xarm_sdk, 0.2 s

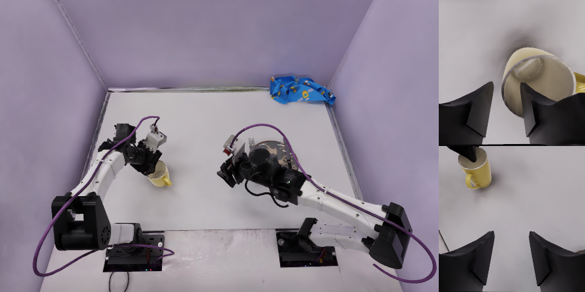R 212 -13 200, 53 75 -41, 82 -58 0, 50. L 277 273 87, 36 -32 -88, -64 -77 1, 36. Camera -152 15 936, 52 -2 -85, -2 -100 1
right.set_servo_cartesian([212.4, -13.1, 200.1, -179.7, -66.1, 54.6])
right.set_gripper_position(463)
left.set_servo_cartesian([276.9, 273.0, 86.5, 179.1, -28.6, -39.5])
left.set_gripper_position(332)

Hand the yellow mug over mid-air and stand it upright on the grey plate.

right.set_servo_cartesian([212.2, -13.1, 200.0, -179.7, -66.1, 54.6])
right.set_gripper_position(466)
left.set_servo_cartesian([284.5, 272.7, 83.0, 179.9, -29.0, -39.9])
left.set_gripper_position(327)
